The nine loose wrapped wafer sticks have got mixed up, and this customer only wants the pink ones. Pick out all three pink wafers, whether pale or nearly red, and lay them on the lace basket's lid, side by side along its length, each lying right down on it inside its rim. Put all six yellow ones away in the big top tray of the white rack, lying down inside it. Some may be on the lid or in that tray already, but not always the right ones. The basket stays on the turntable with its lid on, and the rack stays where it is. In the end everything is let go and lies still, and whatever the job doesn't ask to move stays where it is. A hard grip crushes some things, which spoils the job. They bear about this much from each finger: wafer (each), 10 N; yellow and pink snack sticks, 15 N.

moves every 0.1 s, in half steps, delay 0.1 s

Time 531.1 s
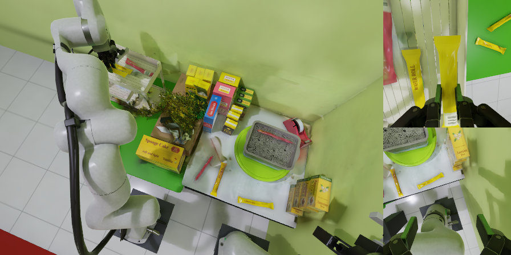C569 R598657230515596522582501443091e519656144 L400711411494599485458484411023e431639305

L495548526
L495536526
L496534524
L497532519
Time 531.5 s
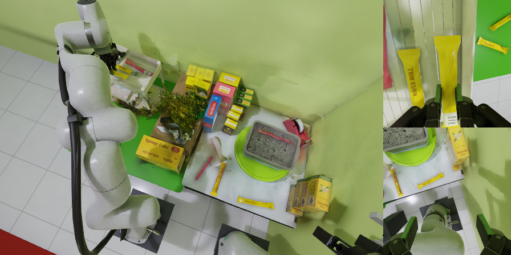C569 R598657230515596522582501443091e519656144 L400717412494599484457483411023e431642307

L497530518
L498530515
L497528513
L497526511
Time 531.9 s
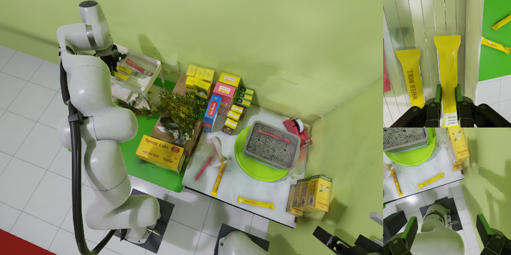C569 R598657230515596522582501443091e519656144 L399720413494599484457483411023e431642308

L497526511
L496526509
L496526509
L496520509
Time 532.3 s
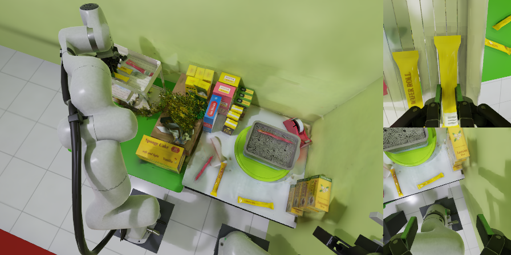C569 R598657230515596522582501443091e519656144 L399723412494599484457483411023e431642308

L496514509
L497508511
L499506511
L499506511
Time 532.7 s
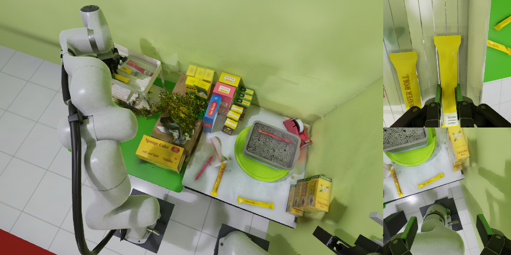C569 R598657230515596522582501443091e519656144 L399724412494598484458483411023e431642308

L499506511
L498506509
L500504506
L500504506
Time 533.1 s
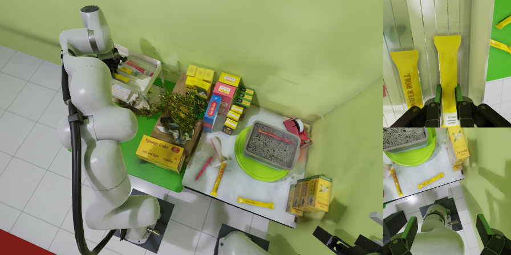C569 R598657230515596522582501443091e519656144 L399724413494599485457484411023e431642308

L499504504
L499502502
L497502503
L496500501
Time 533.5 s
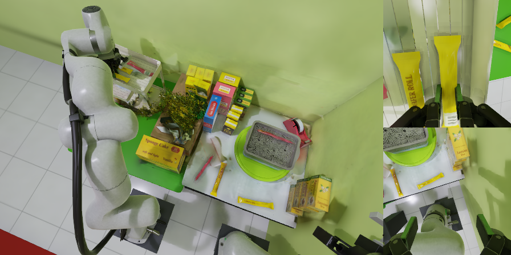C569 R598657230515596522582501443091e519656144 L399725413493599485457484411023e431642308

L496498501
L496498501
L496498501
hold
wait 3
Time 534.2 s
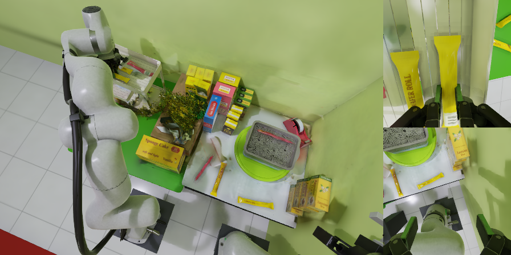C569 R598657230515596522582501443091e519656144 L399725413492599485457483411023e431643308

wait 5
L502500499500500500506
L502500499500500500506
L502500499500500500505
hold
hold
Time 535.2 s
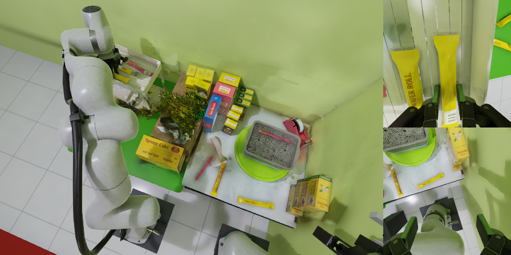C569 R598657230515596522582501443091e519656144 L399725414492599485457483411029e431643308

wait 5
L500470500
L500442500
L522420504499500498507
L543410507501500498507
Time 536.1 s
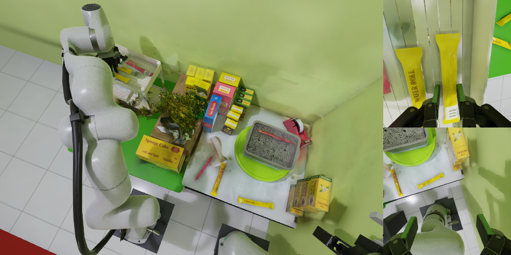C569 R598657230515596522582501443091e519656144 L399722415492599486457484411030e431643308

L569434510505502495505
L587460514509502493500
L599484512508502492500
L597496513509502489500
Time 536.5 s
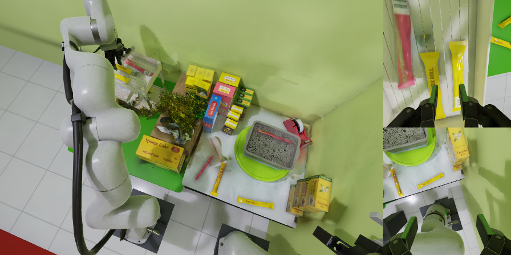C569 R598657230515596522582501443091e519656144 L407712418492599490454487412036e433642308

L572500507509502489500
L563502503509500489500
L554500500509500489500
L553498496508498490500
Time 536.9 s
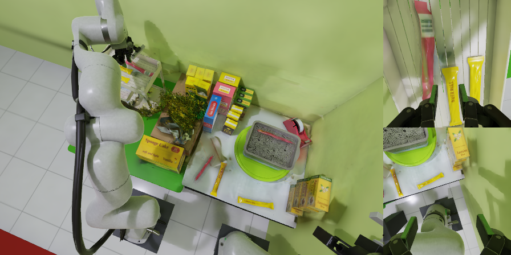C569 R598657230515596522582501443091e519656144 L418713422494600494451492413036e436641307

L550496494508498490500
L541496491506498490500
L535496490506498490500
L530498490504496491500
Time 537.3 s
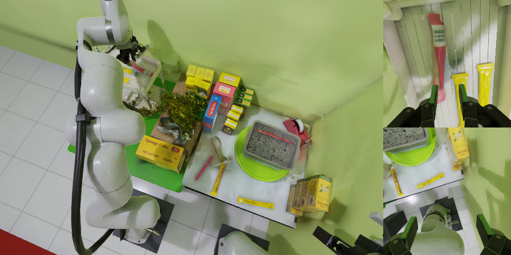C569 R598657230515596522582501443091e519656144 L423713424495600497450495414036e437641307

L530498490504496491500
L532498489504496491500
L532498489504496491500
L530498490504496491500
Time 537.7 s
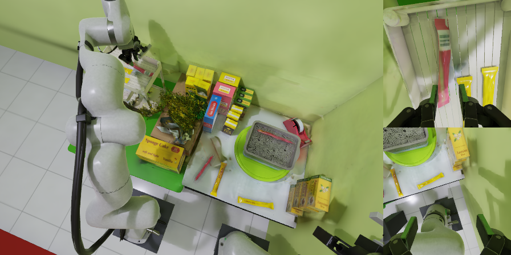C569 R598657230515596522582501443091e519656144 L426713425496600499449497414036e438640306

L523498487504496493500
L519496485502496493500
L514496484502496493500
L512496482502496493500
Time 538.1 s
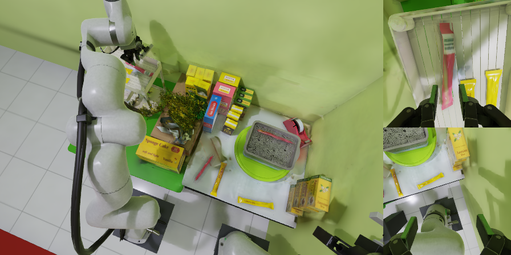C569 R598657230515596522582501443091e519656144 L428713425497600500449498414036e438640306

L512496484502496493500
L512498482500496494500
L510498483500496494500
L506500486
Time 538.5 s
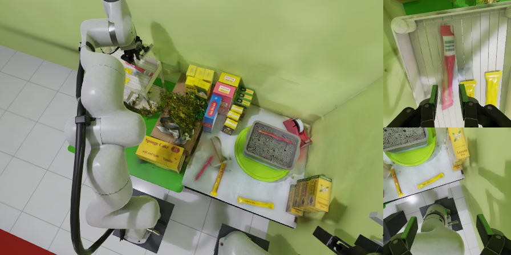C569 R598657230515596522582501443091e519656144 L429712425498600501450500414036e438639305

L504502493
L501504496
hold
L499502504
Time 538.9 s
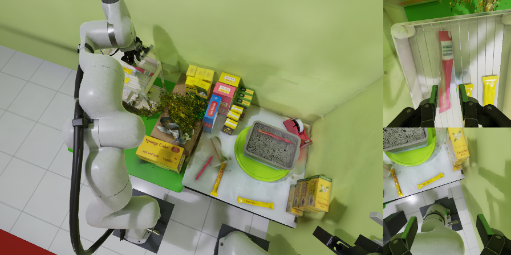C569 R598657230515596522582501443091e519656144 L430712423500600501451501413036e438637303

L497500505
L497500505
L497500505
L497500505
L499500504
L499500504
L499500504
L499500504
L499500504
L499500504
L499500504
L499500504
L499502504
L499502502
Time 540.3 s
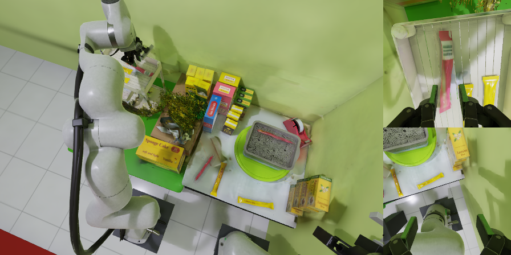C569 R598657230515596522582501443091e519656144 L430712423500600501451501413036e438637303

hold
hold
hold
hold
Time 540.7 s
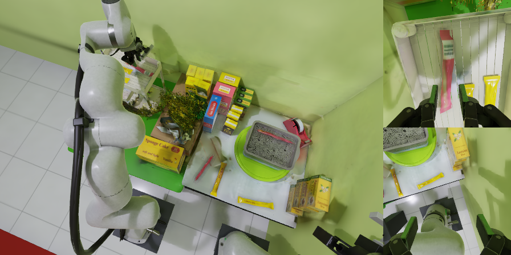C569 R598657230515596522582501443091e519656144 L430713424500600501451501413036e438637304

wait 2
L500512500
L500526500498502501500
L501538502
L501544504
L500534506
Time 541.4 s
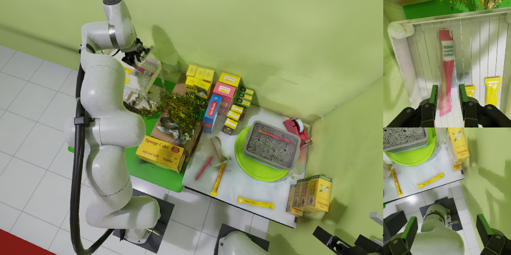C569 R598657230515596522582501443091e519656144 L430716423500600500451500413036e438638305

L502530506
L501526504
L502524501
L502524499
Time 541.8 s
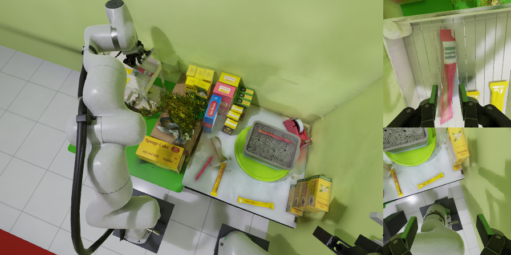C569 R598657230515596522582501443091e519656144 L429720424500600499451499413036e438640306

L501522498
L503522495
L502522493
L502520493
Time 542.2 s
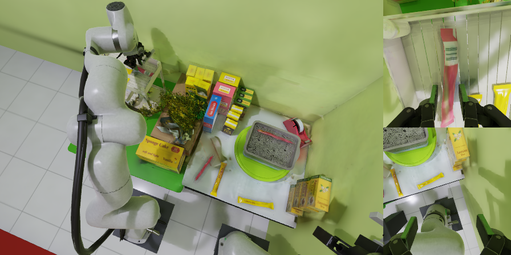C569 R598657230515596522582501443091e519656144 L429722425500600499451499413036e438641307

L502516493
L503512495
L503510495
L503508495
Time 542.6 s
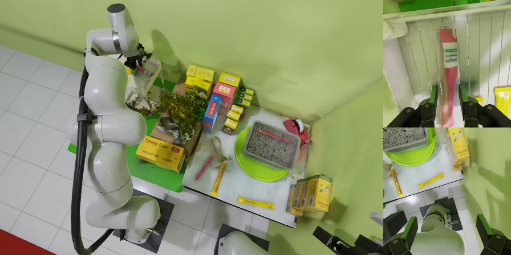C569 R598657230515596522582501443091e519656144 L429724424500600499451499413036e438641307

L503506495
L505506495
L505504495
L504500493
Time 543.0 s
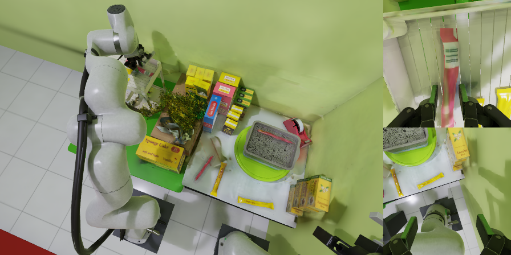C569 R598657230515596522582501443091e519656144 L429725425499600500451500413036e438641307

L504496493
L504492493
L502492493
L501494496
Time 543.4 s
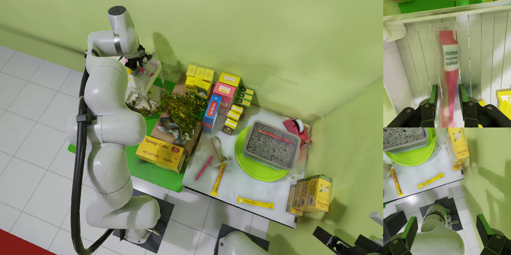C569 R598657230515596522582501443091e519656144 L430725424500600500450500413036e438640306

hold
hold
L499504502
L499504502
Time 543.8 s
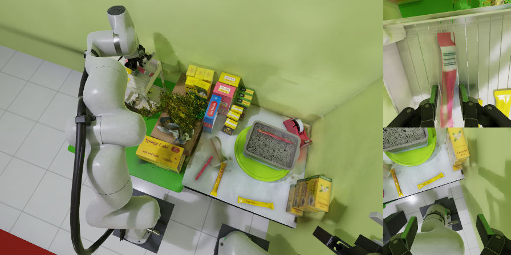C569 R598657230515596522582501443091e519656144 L430725424500600500450500414036e438639305

L499502502
L499502502
L499502502
L499502502
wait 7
L499502502500502500473
L499502502500502500473
L499502502500502500476
L499500502500500500486
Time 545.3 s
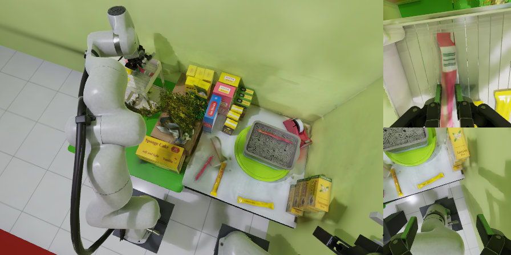C569 R598657230515596522582501443091e519656144 L430725424500600500449500414019e438639305

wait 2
L498490501
L498480501
L498458501
L500438500
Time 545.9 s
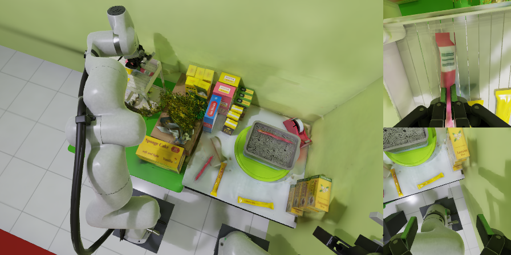C569 R598657230515596522582501443091e519656144 L430724424500600501449501414010e438639305

L501428496
L502428491
L501442489
L503456487
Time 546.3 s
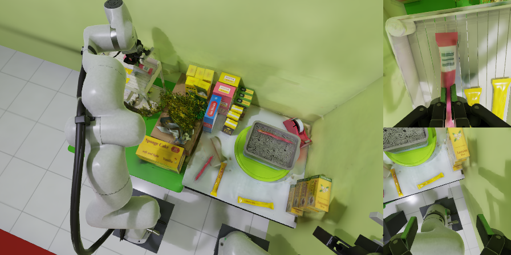C569 R598657230515596522582501443091e519656144 L429717426500600502449502414010e438639305

L502470485
L502480485
L502484485
L502484485
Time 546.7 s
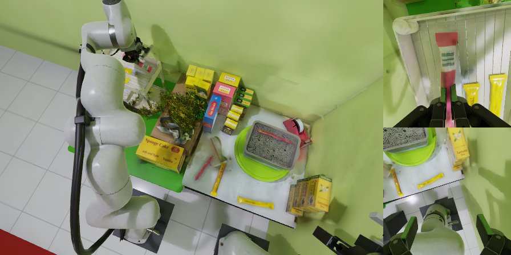C569 R598657230515596522582501443091e519656144 L429714426500600502449502414010e438639305

L502484485
L502484485
L501486487
L500488492
L501494496
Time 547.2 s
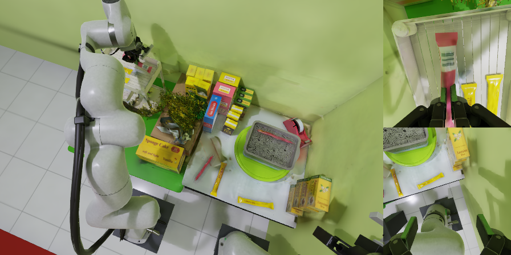C569 R598657230515596522582501443091e519656144 L430713424500600501449501414010e438639305

hold
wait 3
L504480499
L507456496
L530456481
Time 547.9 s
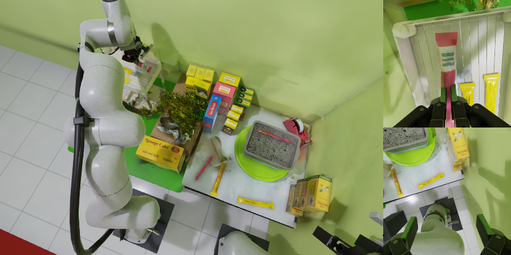C569 R598657230515596522582501443091e519656144 L430711424500600500449500414010e438638304

L554466469
L573482455
L584496444
L587504439501496502500
